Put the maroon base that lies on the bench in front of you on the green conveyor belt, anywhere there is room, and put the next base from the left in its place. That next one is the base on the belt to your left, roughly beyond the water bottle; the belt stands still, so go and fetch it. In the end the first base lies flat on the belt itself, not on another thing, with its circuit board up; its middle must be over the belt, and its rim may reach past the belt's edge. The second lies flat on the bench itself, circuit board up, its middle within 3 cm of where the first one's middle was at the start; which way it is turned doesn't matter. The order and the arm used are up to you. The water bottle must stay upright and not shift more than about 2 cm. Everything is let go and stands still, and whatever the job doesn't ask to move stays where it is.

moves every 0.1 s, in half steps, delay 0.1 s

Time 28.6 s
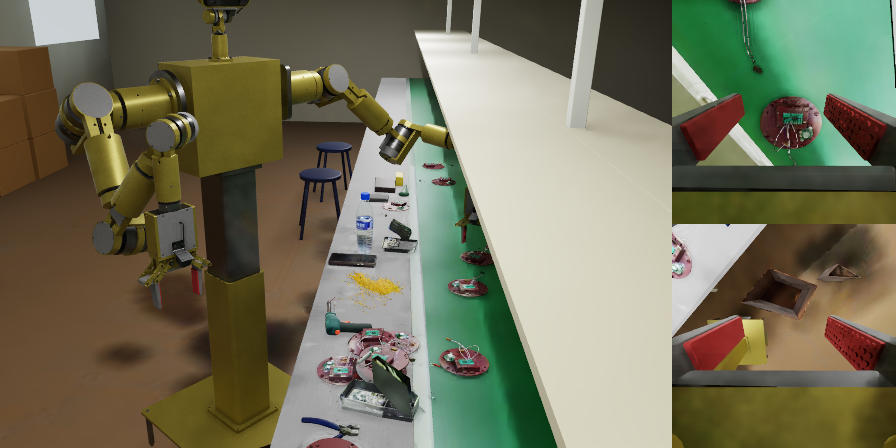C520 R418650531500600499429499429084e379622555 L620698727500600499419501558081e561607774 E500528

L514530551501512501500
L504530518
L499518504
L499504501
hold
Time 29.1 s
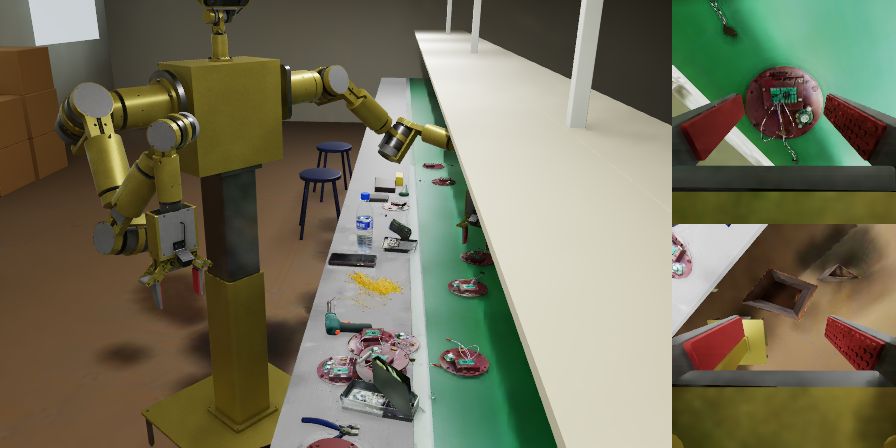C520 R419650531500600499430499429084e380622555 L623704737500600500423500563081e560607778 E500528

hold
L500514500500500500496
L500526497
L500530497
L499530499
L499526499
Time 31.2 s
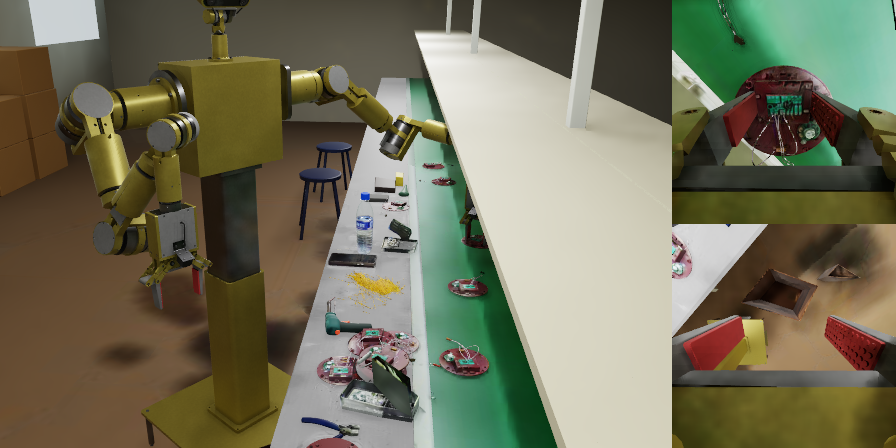C520 R419650531500600499430499429084e380622555 L622697736500600500423500563056e561605779 E500528

Le497506494
hold
hold
hold
L487498482
L473498464500496500490
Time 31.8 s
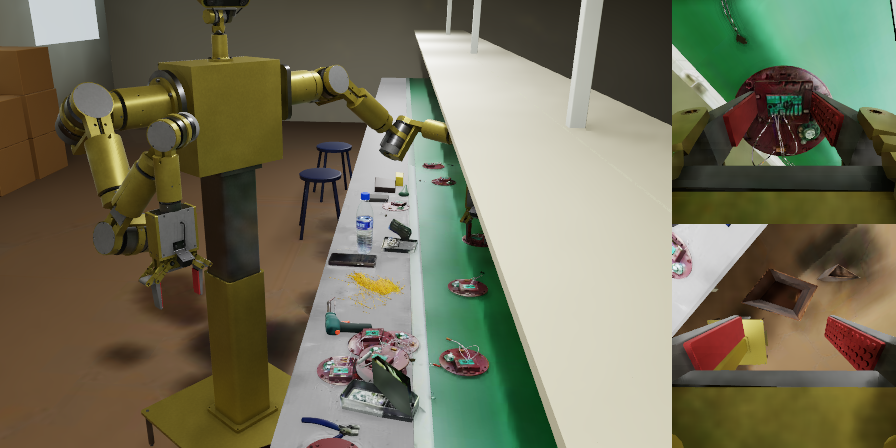C520 R419650531500600499430499429084e380622555 L623696735500600499422500563056e560606779 E500528

L454498436500492500490
L437498416500490500490
L427498400500490500490
L422498395500488500490
L420498390500488500490e482548433
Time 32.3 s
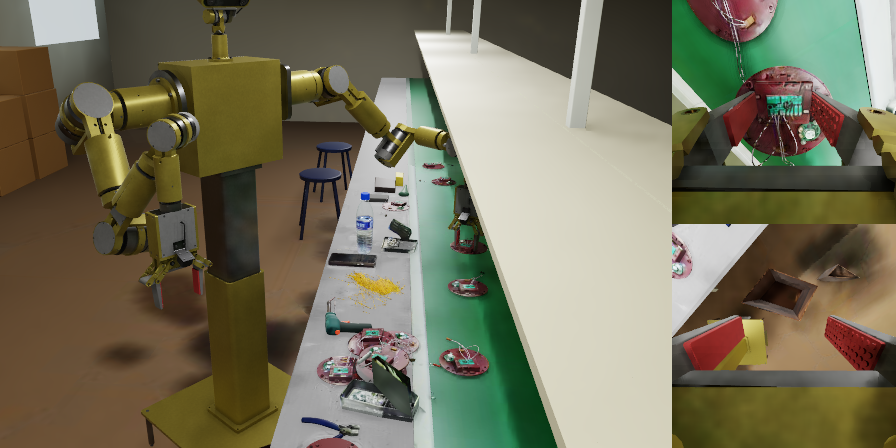C520 R419650531500600499430499429084e380622555 L606695713500600500415500553056e558613770 E500528

L420496390500490500490e479546425
L416496389499488501490
L415496393499488501490
L412496396499488499490
L409496399500488500490
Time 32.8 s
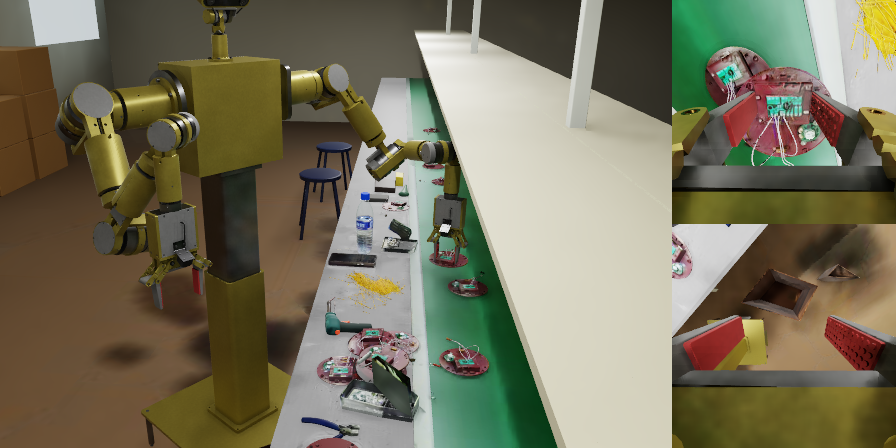C520 R419650531500600499430499429084e380622555 L586695688500600501410500543056e553623753 E500528

L405498403499490501490
L405496403499488501490
L400498407500488500490e446526413
L399498409500488500490e439524415
L393498411499488501490
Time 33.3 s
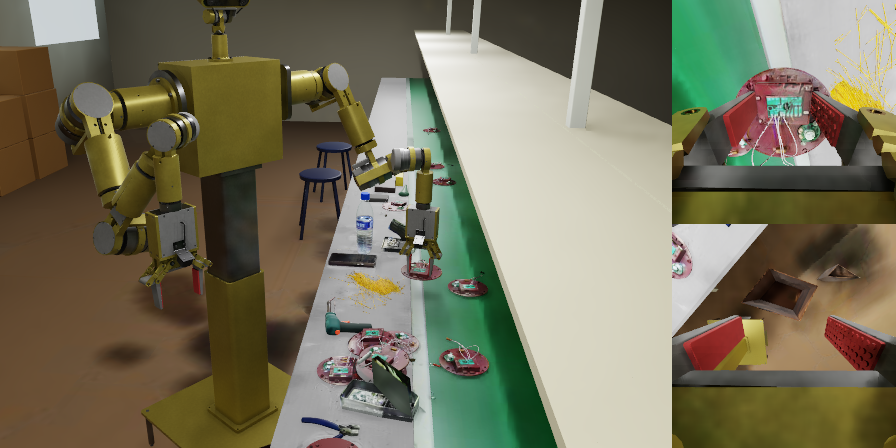C520 R419650531500600499430499429084e380622555 L561695663500600501405500532056e542629732 E500528

L395498416499488501490
L393498417500488500490
L393498417500488500490
L395504418500488500490
L396508420500488500490
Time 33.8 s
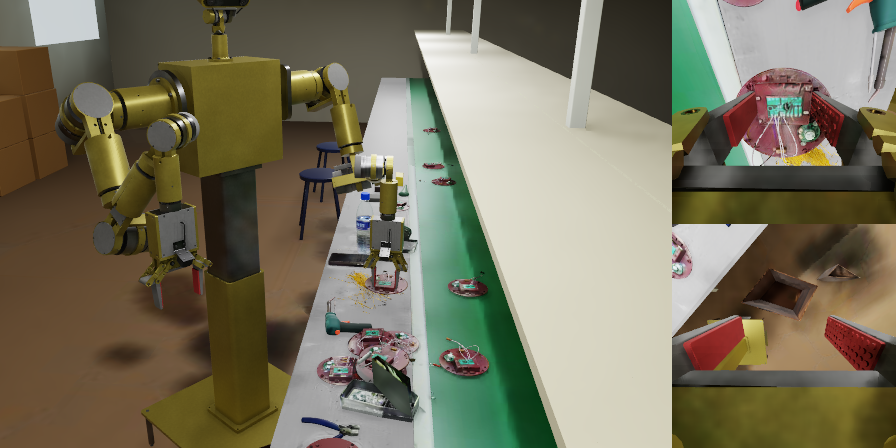C520 R419650531500600499430499429084e380622555 L533695642500600501402499519056e527631713 E500528

L431534447499494501490
L465560473499498501490e497496494
L486570494e513498507
L500564503
L501546504
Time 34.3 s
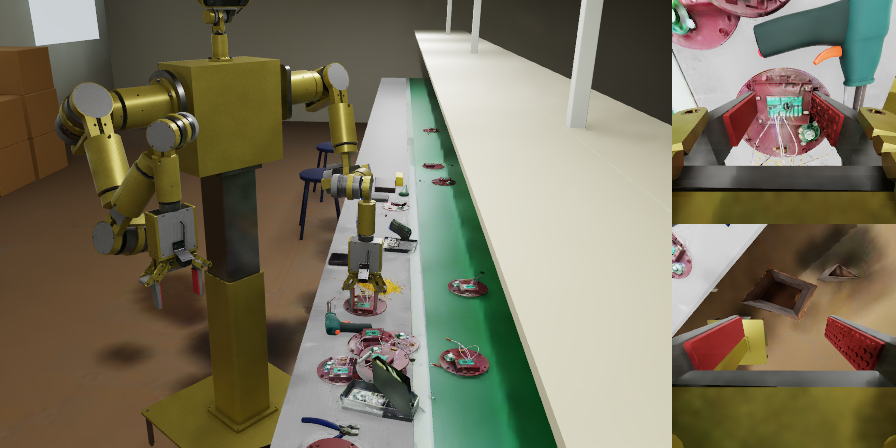C520 R418650531500600499430499429084e379622555 L521707631499600500401499515056e521630706 E500528

L500530503
L500514500500500500522
L501504501501500499522
L500500500500500500519e511494500
L500498500500500500507e513494501
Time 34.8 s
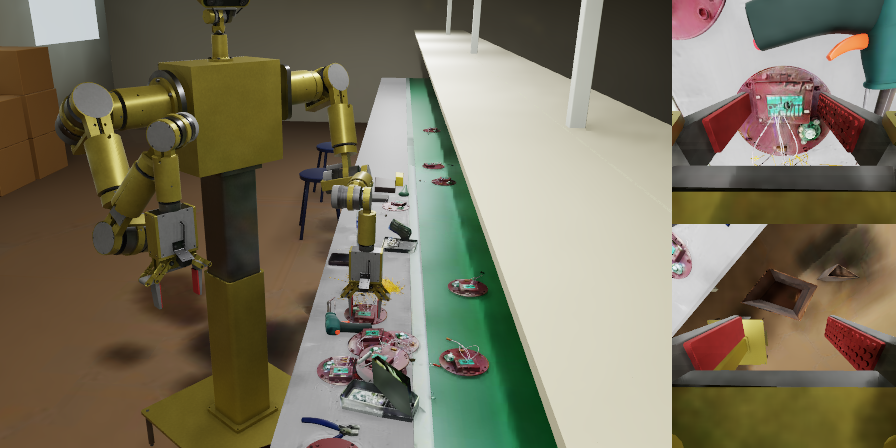C520 R418650531500600499430499429084e379622555 L521713632499600501401499515073e521630706 E500528

L504498501
hold
hold
L499480499
L500460500
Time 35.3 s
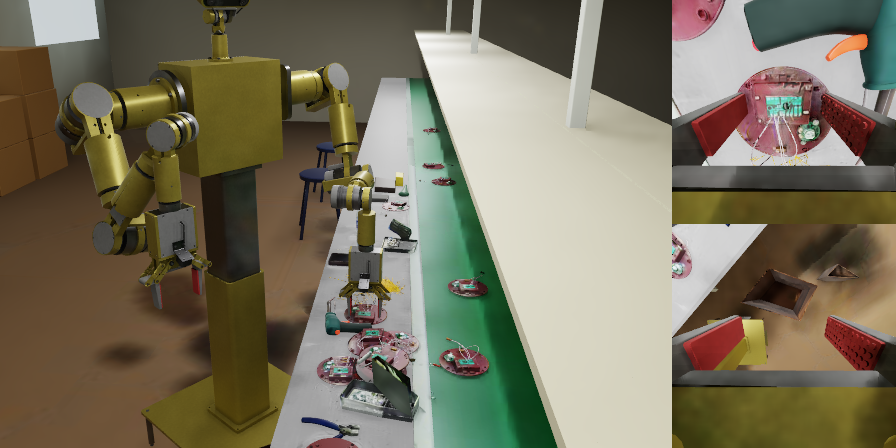C520 R418650531500600499430499429084e379622555 L521713632500600501401500515076e522630706 E500528

L500430500499500501507
L499408499497500500507
L501404496499500499506
L501408496
L501430496
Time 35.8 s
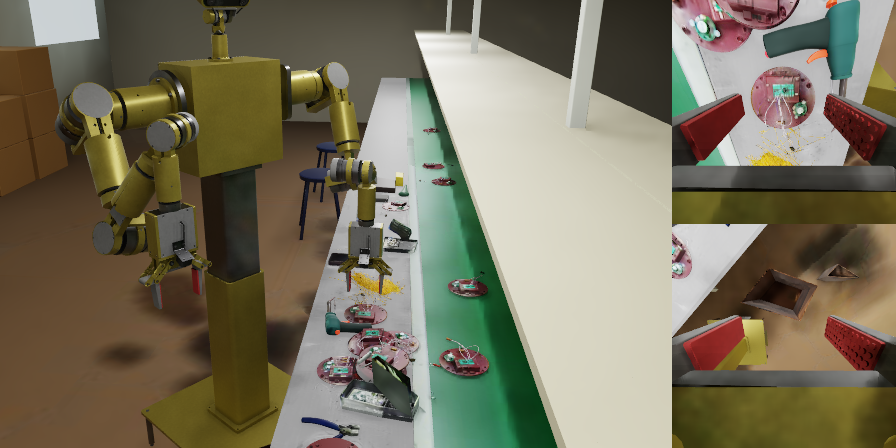C520 R418650531500600499430499429084e379622555 L521693632500600501401500515081e524627704 E500528

L500456497e523478492
L500480500e520486497
L503494500
hold
hold
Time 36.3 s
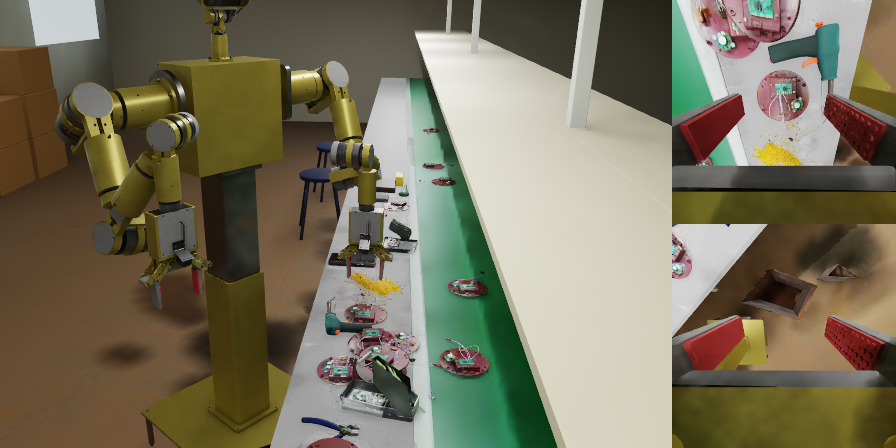C520 R418650531500600499430499429084e379622555 L521684631499600500401500515081e527623701 E500528

hold
hold
hold
hold
hold
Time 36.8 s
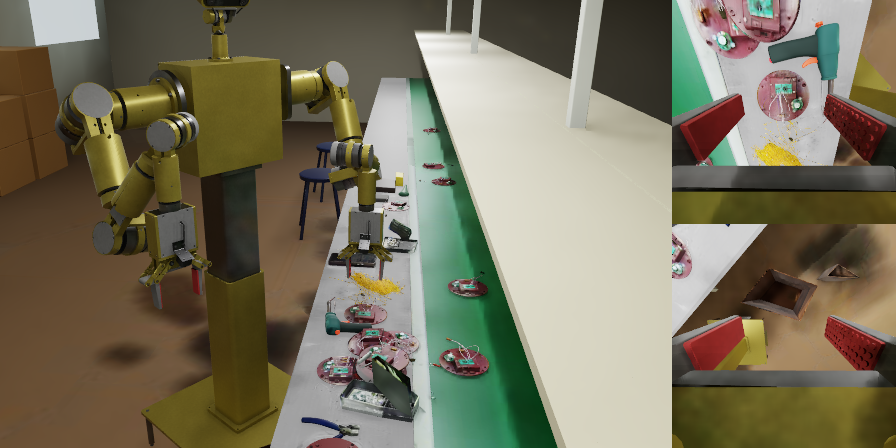C520 R418650531500600499430499429084e379622555 L521684631500600500401500515081e527623701 E500528

hold
hold
hold
hold
hold
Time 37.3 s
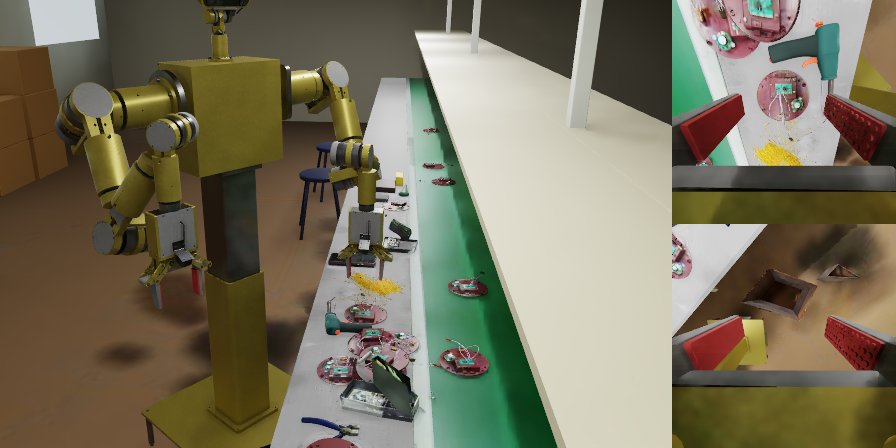C520 R418650531500600499430499429084e379622555 L521684631500600500401500515081e527623701 E500528

done
